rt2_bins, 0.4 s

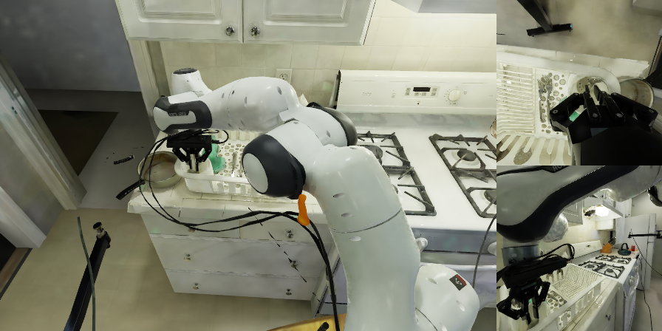R 652 321 110, -12 6 -99, 15 99 4, 19. Camera -88 273 837, 69 -14 -71, -19 -98 0

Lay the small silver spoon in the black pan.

0 127 129 118 128 128 128 201
